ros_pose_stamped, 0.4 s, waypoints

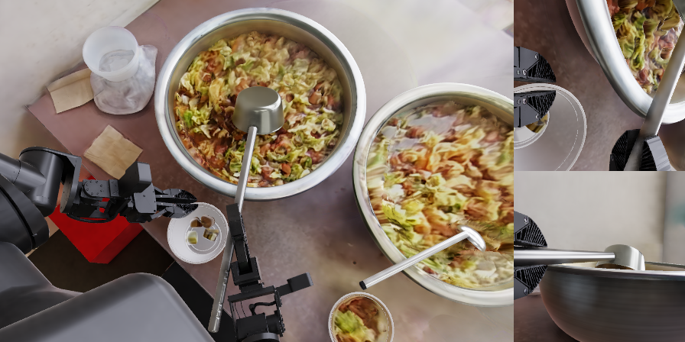R 240 141 170, 57 82 -3, 4 -6 -100, 19. L 188 243 91, 56 -49 -67, -53 -83 17, 9. Camera 171 10 962, 21 19 -96, 67 -74 0
right_pose: {position: {x: 0.2403, y: 0.1414, z: 0.1698}, orientation: {x: -0.690, y: 0.193, z: -0.229, w: 0.659}}
right_gripper: {position: 0.0195}
left_pose: {position: {x: 0.1882, y: 0.2432, z: 0.0914}, orientation: {x: 0.886, y: -0.220, z: 0.363, w: 0.188}}
left_gripper: {position: 0.0093}

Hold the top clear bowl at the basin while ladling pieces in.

right_pose: {position: {x: 0.2391, y: 0.1421, z: 0.1696}, orientation: {x: -0.691, y: 0.192, z: -0.226, w: 0.660}}
right_gripper: {position: 0.0539}
left_pose: {position: {x: 0.1864, y: 0.2435, z: 0.0895}, orientation: {x: 0.887, y: -0.221, z: 0.361, w: 0.188}}
left_gripper: {position: 0.0396}
